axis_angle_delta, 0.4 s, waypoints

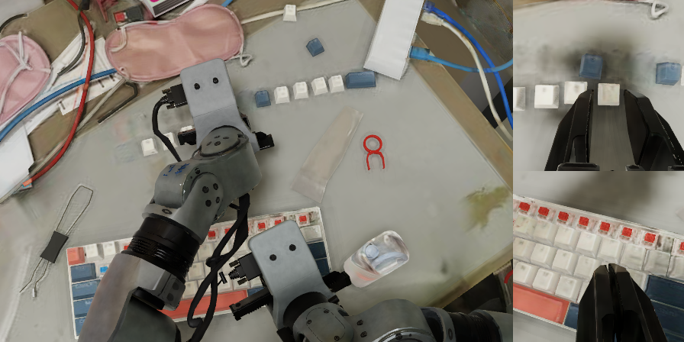R 208 -44 42, 67 16 -73, 15 -99 -9, 0. L 386 -53 16, 58 -14 -81, -5 -99 13, 23. Camera 118 -5 715, 27 -9 -96, -31 -95 0

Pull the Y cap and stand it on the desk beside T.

right position: -0.3 -0.2 -0.4; rotation: -0.62 0.70 0.34 1.3
left position: -0.1 -0.3 1.7; rotation: 0.72 0.68 -0.18 0.3; gripper: 2.2
